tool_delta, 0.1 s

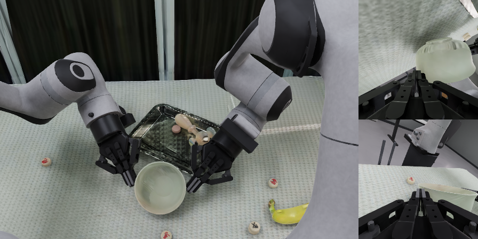R 32 750 495, -64 34 -69, -75 -43 50, 1. L -115 749 514, 45 46 -77, 84 -51 18, 1. Camera 816, 0 73 68, 100 0 0

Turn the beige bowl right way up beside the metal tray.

R490509492498501499499 L514507495499500499499
